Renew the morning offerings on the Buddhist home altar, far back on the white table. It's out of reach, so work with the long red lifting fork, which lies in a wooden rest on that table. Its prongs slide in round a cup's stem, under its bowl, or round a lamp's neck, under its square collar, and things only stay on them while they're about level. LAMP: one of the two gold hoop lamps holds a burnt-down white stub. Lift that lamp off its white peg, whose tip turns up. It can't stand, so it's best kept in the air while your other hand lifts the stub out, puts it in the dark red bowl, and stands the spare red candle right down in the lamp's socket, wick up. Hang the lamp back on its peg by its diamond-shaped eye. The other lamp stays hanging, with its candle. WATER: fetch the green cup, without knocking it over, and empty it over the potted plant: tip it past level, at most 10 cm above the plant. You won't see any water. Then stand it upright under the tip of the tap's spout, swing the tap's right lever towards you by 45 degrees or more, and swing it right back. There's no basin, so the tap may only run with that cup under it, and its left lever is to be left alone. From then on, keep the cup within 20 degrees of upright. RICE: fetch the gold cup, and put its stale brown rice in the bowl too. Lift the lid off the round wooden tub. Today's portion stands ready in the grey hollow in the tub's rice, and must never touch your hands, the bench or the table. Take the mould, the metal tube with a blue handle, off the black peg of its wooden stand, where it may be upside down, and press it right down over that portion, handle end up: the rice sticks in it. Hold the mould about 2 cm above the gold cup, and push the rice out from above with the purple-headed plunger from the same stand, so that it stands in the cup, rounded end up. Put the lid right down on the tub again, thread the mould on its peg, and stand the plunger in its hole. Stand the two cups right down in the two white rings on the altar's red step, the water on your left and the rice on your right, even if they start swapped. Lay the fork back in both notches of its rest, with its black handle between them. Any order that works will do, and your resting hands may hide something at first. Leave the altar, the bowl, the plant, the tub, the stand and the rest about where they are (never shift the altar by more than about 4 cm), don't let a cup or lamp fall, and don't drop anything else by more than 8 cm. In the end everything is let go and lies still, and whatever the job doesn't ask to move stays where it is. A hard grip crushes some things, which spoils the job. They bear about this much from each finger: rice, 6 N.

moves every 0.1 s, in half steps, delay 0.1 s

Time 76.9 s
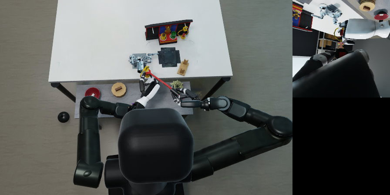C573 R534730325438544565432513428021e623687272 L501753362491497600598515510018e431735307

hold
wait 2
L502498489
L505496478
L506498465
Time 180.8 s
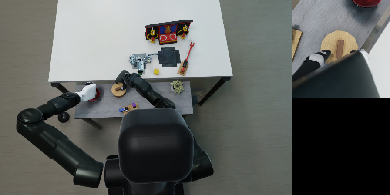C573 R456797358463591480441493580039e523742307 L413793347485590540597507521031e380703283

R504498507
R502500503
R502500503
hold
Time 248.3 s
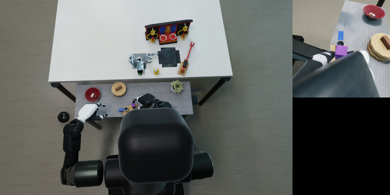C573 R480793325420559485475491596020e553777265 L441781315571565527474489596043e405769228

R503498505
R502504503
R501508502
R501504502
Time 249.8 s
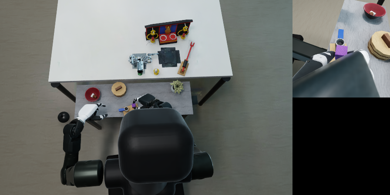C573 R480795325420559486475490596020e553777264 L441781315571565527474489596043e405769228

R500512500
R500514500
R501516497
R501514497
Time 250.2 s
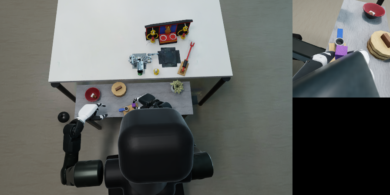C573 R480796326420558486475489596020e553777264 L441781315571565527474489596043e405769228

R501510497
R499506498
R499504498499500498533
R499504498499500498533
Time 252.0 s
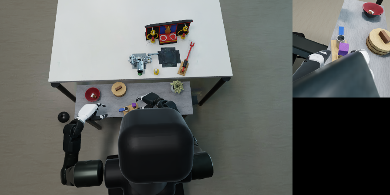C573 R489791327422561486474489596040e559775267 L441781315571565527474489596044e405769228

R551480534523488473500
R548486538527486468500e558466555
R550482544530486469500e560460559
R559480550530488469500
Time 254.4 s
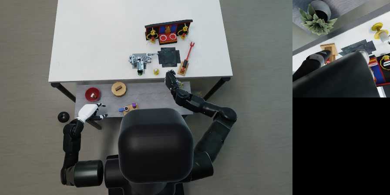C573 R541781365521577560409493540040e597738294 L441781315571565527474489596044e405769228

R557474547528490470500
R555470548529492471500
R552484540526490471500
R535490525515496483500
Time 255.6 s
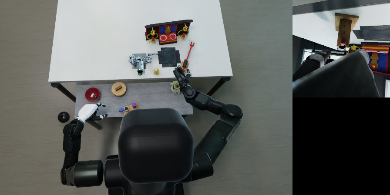C573 R557779380533550580406513530040e600732296 L441781315571565527474489596044e405769228

R500506514
R498506516
R499504513
R495500508
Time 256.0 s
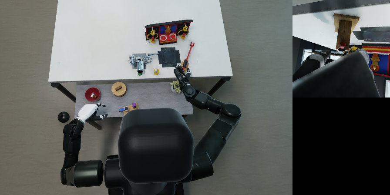C573 R558781382533550580406513530040e599733296 L441781315571565527474489596044e405769228

R496498505
R497496502
R498496504
R498496504
R498496504
R497496502
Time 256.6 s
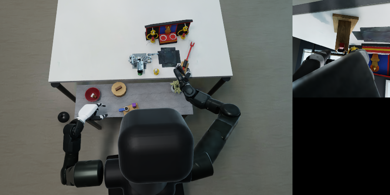C573 R557781383533550580406513530040e598733297 L441781315571565527474489596044e405769228

hold
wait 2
R508502512
R514506522
R517510530
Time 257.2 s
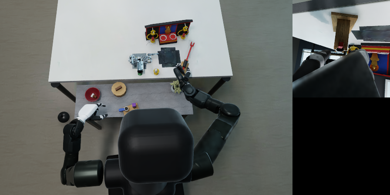C573 R558782385532550581405512530040e597733297 L441781315571565527474489596044e405769228

R515512531
R510516529500498500500
R506520532
R503512519500500500483
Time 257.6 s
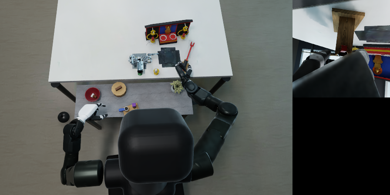C573 R561784391532550581405512529040e595734299 L441781315571565527474489596044e405769228

R497504507500500500483
R496500501500498500492
hold
hold
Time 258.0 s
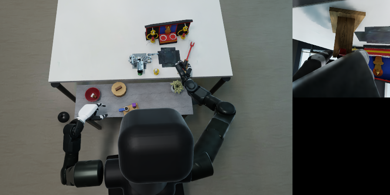C573 R561785392531550581405512529030e594734299 L441781315571565527474489596044e405769228

hold
R500500500500500500474
R500500500500500500474
R502500499500500500487
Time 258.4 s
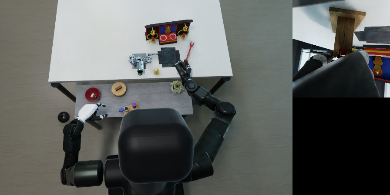C573 R561785392531550581405512529020e594734299 L441781315571565527474489596044e405769228

R500500500500500500487
R500500500500500500486
R503484501
R507468500500502500490
R508456502
R508452505
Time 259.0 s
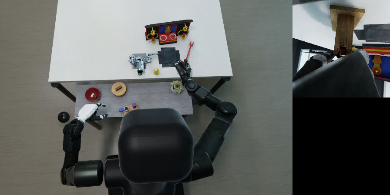C573 R560781391531550581405512528021e595732299 L441781315571565527474489596044e405769228

R508468505
R508484502
R507496500
R504500499
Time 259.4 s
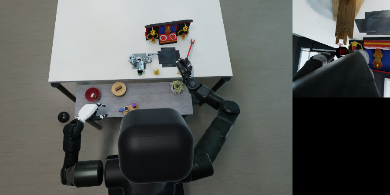C573 R561777392531549582405512529021e597730300 L441781315571565527474489596044e405769228

R504502499
R504502499
hold
hold
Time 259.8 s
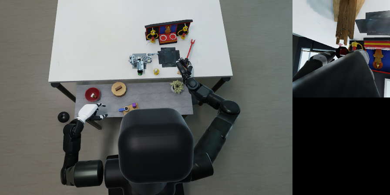C573 R561777392531549581405512529021e597729299 L441781315571565527474489596044e405769228

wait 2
R486490475500498500490
R473482451499494498490
R477488458497494499490
R482488457499496498490
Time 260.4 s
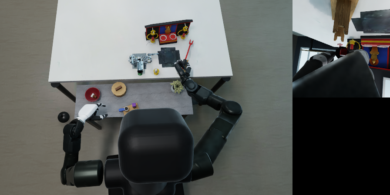C573 R556774386529549582404512526021e599728298 L441781315571565527474489596044e405769228

R476484449499494498490
R461480437500490500490
R476486456500494500490
R475492454500494500490
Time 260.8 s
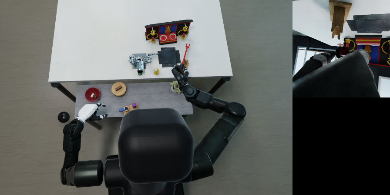C573 R551770377526549583403512523021e602727296 L441781315571565527474489596044e405769228

R468494444500494500490
R458494432500490500490
R471500452497492499490e503492501
R470502455497494499490e499494506
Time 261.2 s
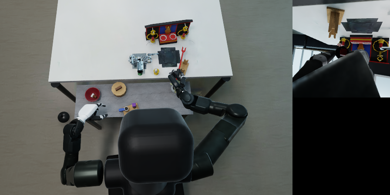C573 R545770366523550584403514519021e603727295 L441781315571565527474489596044e405769228

R466494451501494502490
R447488441503490505490
R461502451499492503490
R462508449498492501490
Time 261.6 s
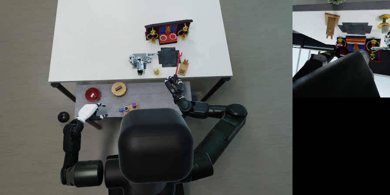C573 R539768357520549585402513516021e603728295 L441781315571565527474489596044e405769228

R459504441500492500490e485510510
R450504430498490501490e480516510
R459496455499492503490
R457494459501492504490
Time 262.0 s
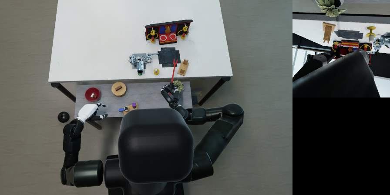C573 R533769347518549585402514512021e600731296 L441781315571565527474489596044e405769228

R457504445499490503490
R447508430499488503490
R462510449497492502490
R460516450497492502490
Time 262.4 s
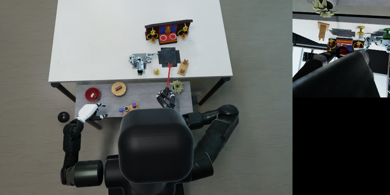C573 R527769338513549586401514508021e597736296 L441781315571565527474489596044e405769228

R458518444498492501490
R449524429498490504490
R459518448496492505490
R464530452495494503490
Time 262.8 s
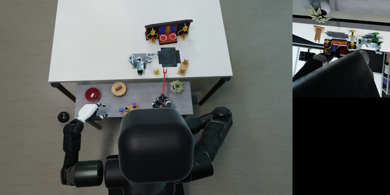C573 R521771328510548587401514504021e592744294 L441781315571565527474489596044e405769228

R464540449498494501490
R460554435496494501490
R472546449494496502490
R474540460495496503490
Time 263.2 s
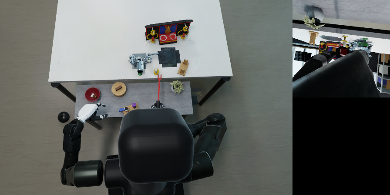C573 R515777320507548588401514501021e588752289 L441781315571565527474489596044e405769228

R475538466497496502490
R479528475
R486518497
R492510517
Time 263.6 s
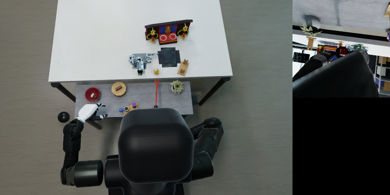C573 R513782317506548587401514499021e586756286 L441781315571565527474489596044e405769228

R498508525
R499504520
R502502518
R501502516
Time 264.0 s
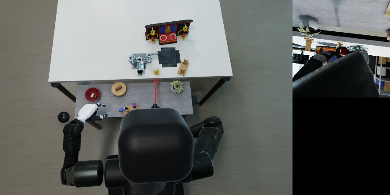C573 R512783321506549587401514499021e586755287 L441781315571565527474489596044e405769228

R502502518
R501502516
R499502517
R499502513
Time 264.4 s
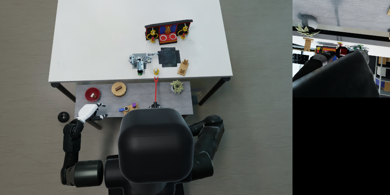C573 R513783324506549587401514499021e586754288 L441781315571565527474489596044e405769228

R499500506
hold
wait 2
R499502506
R499504513
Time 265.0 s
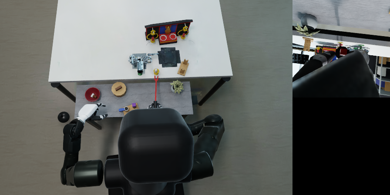C573 R513784325505549587401513499021e587753289 L441781315571565527474489596044e405769228

R501504516
R502502518
R501502516
R502502518
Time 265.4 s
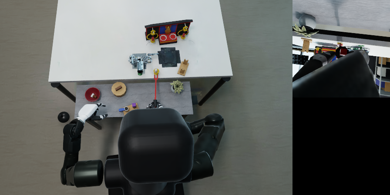C573 R513784327505549587401513499021e587752290 L441781315571565527474489596044e405769228

R502500513
R502500513
R500500514
R500500512
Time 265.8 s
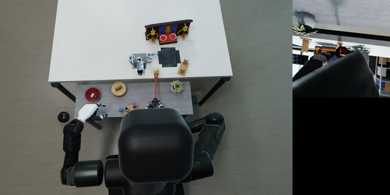C573 R513785330505549587401513499021e587751291 L441781315571565527474489596044e405769228

R500498507
hold
hold
hold
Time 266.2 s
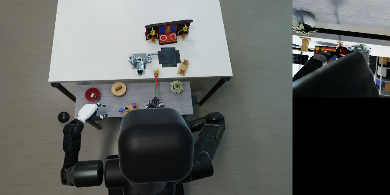C573 R513784331505549587401513499021e587751291 L441781315571565527474489596044e405769228

hold
R500500507
R502500513
R503500519501502502490
R504500521
R503500519
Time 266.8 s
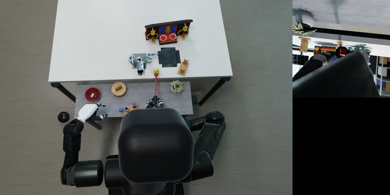C573 R513785334505549587401512499021e587750292 L441781315571565527474489596045e405769228

R501498521
R502498513e497486517
R502498506e496490512
R501486504
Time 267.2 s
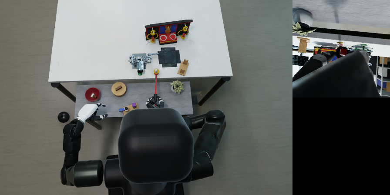C573 R513785336505549587401512499021e587748294 L441781315571565527474489596045e405769228

R502476503
R501472502
R500474500
R500474500
